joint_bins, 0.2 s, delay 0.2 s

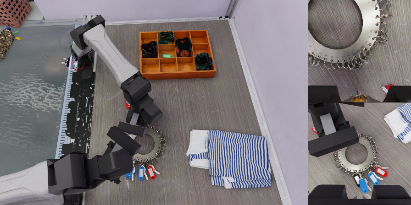R joints 11 56 51 -57 -20 -32, 191 -231 139, 37 42 -83, 74 -67 -1, 10. L joints -53 127 107 -71 0 57, 272 8 46, -2 1 -100, -94 34 2, 22. Camera 291 -361 832, 3 45 -89, 100 -7 0

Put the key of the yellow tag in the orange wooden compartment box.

128 128 128 128 128 128 40 139 122 131 123 131 110 0
